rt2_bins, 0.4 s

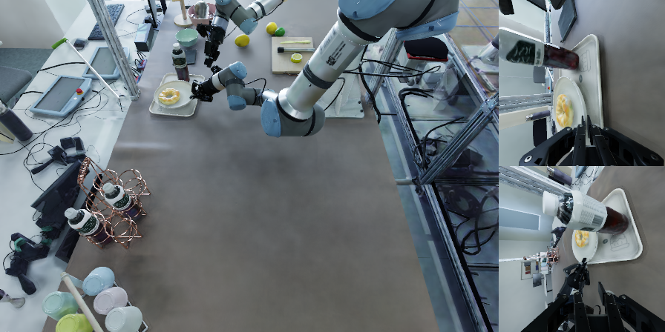R 616 -97 137, 28 76 -59, -21 -55 -81, 35. L 687 34 43, 77 -15 -62, -61 11 -79, 7. Camera 369 1117 1014, 3 -57 -82, -100 -3 -1

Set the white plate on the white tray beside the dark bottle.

0 128 128 128 128 128 128 155 129 128 125 129 131 128 255
